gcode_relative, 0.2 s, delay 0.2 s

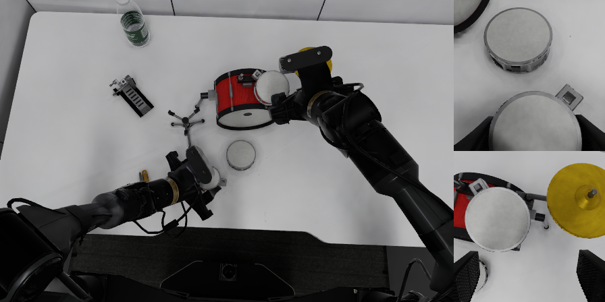R 389 -101 242, 53 15 -83, 34 -94 5, 76. L 256 70 44, 36 -52 -77, -82 -57 0, 57. Camera 100 16 864, 27 2 -96, 6 -100 0

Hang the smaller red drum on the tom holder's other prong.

T1 G91 G1 X-13.0 Y-24.6 Z7.0 A0.5 B-0.2 C-1.4 S75.4
T2 G91 G1 X14.1 Y-2.3 Z12.5 A1.7 B-0.5 C4.4 S16.6
